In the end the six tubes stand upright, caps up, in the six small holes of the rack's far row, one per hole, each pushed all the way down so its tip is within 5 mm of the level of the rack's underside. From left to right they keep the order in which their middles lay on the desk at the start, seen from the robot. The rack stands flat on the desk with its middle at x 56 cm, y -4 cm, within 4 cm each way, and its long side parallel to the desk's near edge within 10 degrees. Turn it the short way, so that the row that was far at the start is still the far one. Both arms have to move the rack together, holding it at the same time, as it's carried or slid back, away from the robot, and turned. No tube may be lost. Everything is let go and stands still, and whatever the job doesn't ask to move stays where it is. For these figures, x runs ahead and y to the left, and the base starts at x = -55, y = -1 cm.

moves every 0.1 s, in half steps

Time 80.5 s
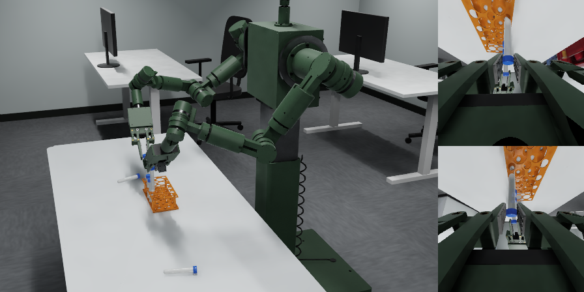C521 R431687709519562423597499523020e474646819 L440687681468561572408500460020e538652634 E500535

R501510503499500504500 L499502504503500503490
R503522505 L498506508505500504504
R503524505499500502490 L500508506
R499522502 L501506504
R500522500500500500504 L501512503
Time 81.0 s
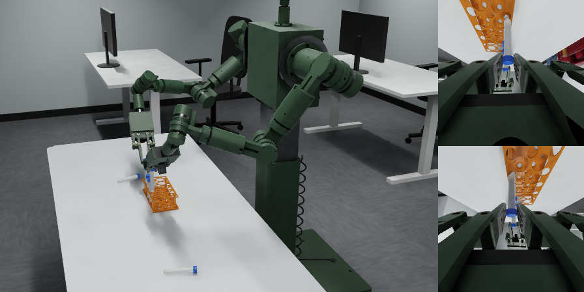C521 R431693710517561423597502523020e476649820 L439689683467559574408499460020e539653634 E500535

R500524500 L499518502500500500490
R500530500 L500522500
R500534500500500500490 L500524500500500500504
R502534501 L500530500
R502532501500500500504 L502536501
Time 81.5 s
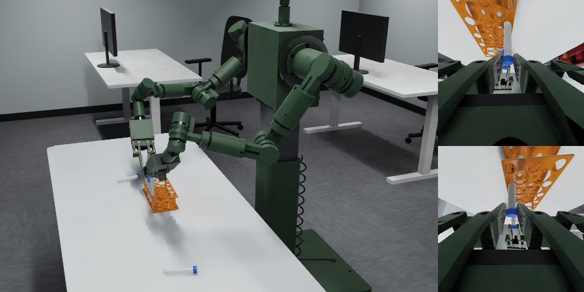C521 R431701710517561423597502523020e477650819 L439696683467559574408499460020e540654634 E500535

R500524500 L502536501500500500490
R500516500 L500532500
R500510500500500500490 L501524498500502500504
R500508500 L501516498
R500502500500500500504 L500510500
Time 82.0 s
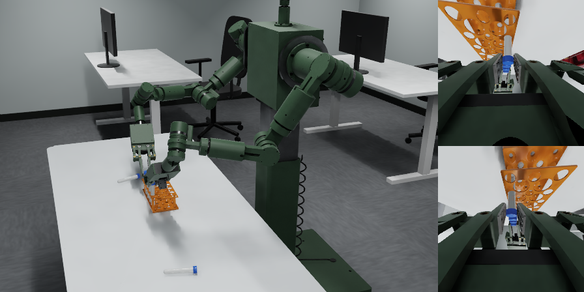C521 R431705710517561423597502523020e478650819 L439703683468559574408499461020e540655634 E500535

L500508500499500502490
hold
L500500500500500500504
hold
R500500500500500500490
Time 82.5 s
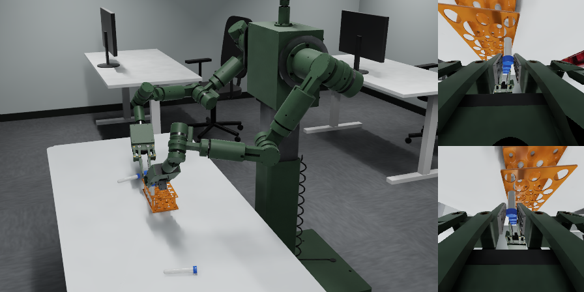C521 R431705710517561423597502523020e478650819 L439704683467559574408499460020e541655634 E500535

R500500500500500500519 L500498500500500500519
R500500500500500500519 L500498500500500500519
R500498500500500500516 L500500500500500500516
R500498500500500500505 L500500500500500500505
hold
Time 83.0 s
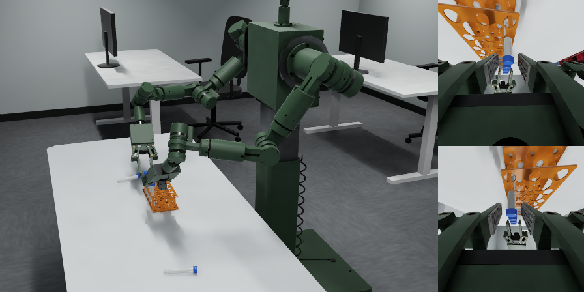C521 R431705710517561423597502523037e478650819 L439704683467559574408499460037e541655634 E500535

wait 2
R499496504 L504494495
R499492510 L506490487
R493484527499498508500 L517484459496502507500
R489476541499496516500 L527478435492504512500
R485482546499488535500 L535484415481508527500
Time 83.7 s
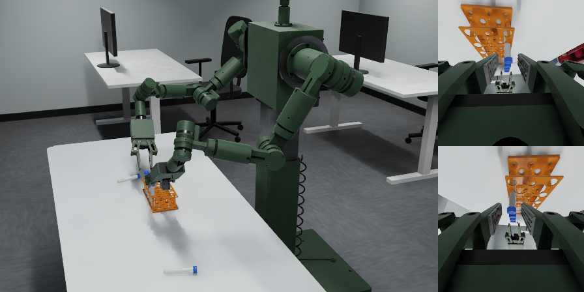C521 R429701716513562423596512526037e480653825 L444700672464560572408489464037e546658629 E500535

R485488548500482552500 L540490401470514543500
R487494546503480556500 L544498401463516543500
R488498544505480556500 L544500401461518542500
R489500541509478557500 L544504401458520539500
R489504541514478557500 L542506400457520537500
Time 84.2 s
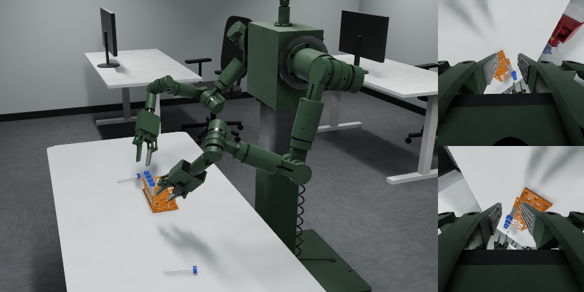C521 R425700728492568427569556545037e486659839 L454699645450566556418444492037e565665618 E500536

R490506539516476555500 L542506400456522534500
R490506537519474554500e524512531 L544508401454522532500
R489508536523472553500e519508527 L543510403451524529500
R491508535524472552500 L543512403450524526500
R491510535529472549500 L543512403448526524500
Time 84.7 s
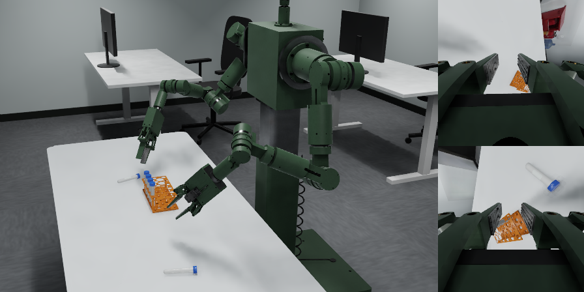C521 R421702738473573437521568570037e490661848 L465701619440571537441430540037e584665607 E500536

R491514535532472546500 L545516405448528519500
R490512532534468544500 L543516404447528515500
R490514532535468542500 L543516404446528512500
R488514530538468539500 L542518406445532508500
R490518531541466536500 L542522408444534505500
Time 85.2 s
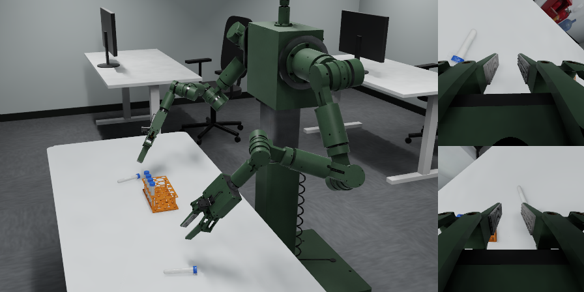C521 R419706747459579453474539588037e487658852 L476705593439577516468457584037e599659596 E500536

R490520526540464534500 L538524411445534501500
R490522526541464530500e483486495 L540528414446534498500
R493522521537470522500e483490486 L532528432453532496500
R496522511531476516500 L526528452460528494500
R496516505518486510500 L513520473478516495500
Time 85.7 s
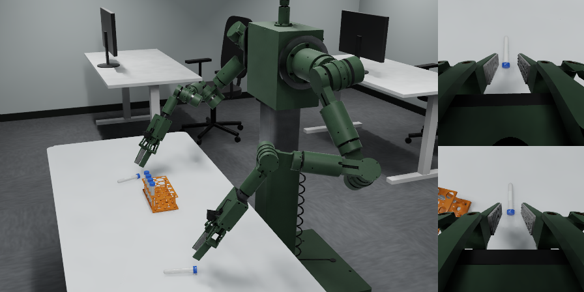C521 R417712752453582467445502584037e483655850 L484712575442582499494498600037e608652590 E500536

R499510502505494504500 L505516491492506498500
R500506500 L501506498
hold
hold
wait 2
R498502499 L498504499
